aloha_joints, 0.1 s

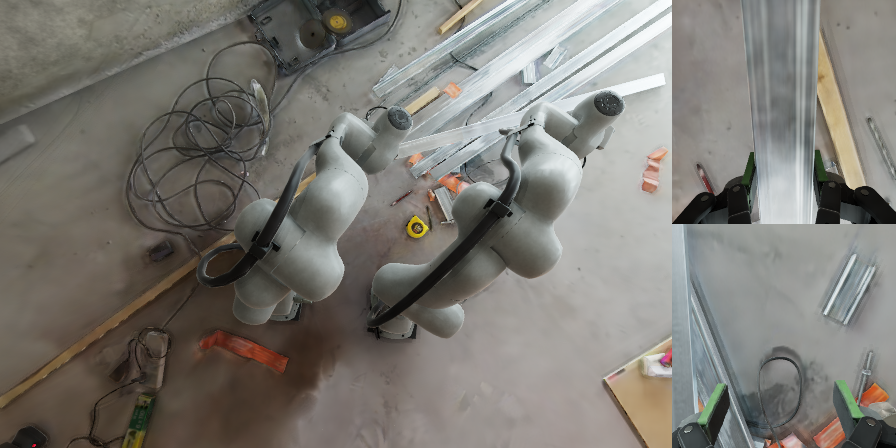R joints -25 22 -12 -104 -1 136 31, 554 -620 211, 10 -18 -98, -89 -45 0, 91. L joints -99 11 68 -133 -2 130 -146, 429 -17 162, -2 19 -98, 88 47 7, 50. Camera 21 14 1303, 16 2 -99, 15 -99 0
[-1.731, 0.195, 1.181, -2.316, -0.031, 2.269, -2.548, 0.55, -0.429, 0.392, -0.207, -1.807, -0.019, 2.376, 0.539, 1.00]

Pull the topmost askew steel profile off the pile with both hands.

[-1.724, -0.225, 1.233, -2.465, 0.388, 2.198, -2.798, 0.32, -0.418, 0.450, -0.197, -1.745, 0.000, 2.342, 0.576, 1.00]
